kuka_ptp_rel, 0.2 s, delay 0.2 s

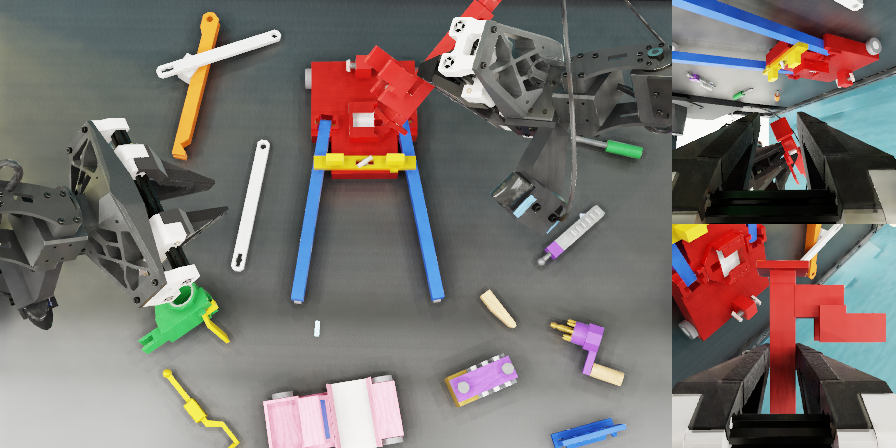R joints -20 -10 47 -74 -1 -30, 171 -81 145, 32 74 -59, 3 61 79, 16. L joints -4 -17 54 61 26 98, 51 119 137, 34 -62 -71, 87 49 -1, 23. Camera -149 -10 780, 27 2 -96, 3 -100 -1

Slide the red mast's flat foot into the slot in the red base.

R: PTP_REL {A1 -1.05, A2 1.11, A3 -0.03, A4 4.40, A5 -3.02, A6 -13.07}
R: GRIP(0.0)
L: GRIP(23.7)
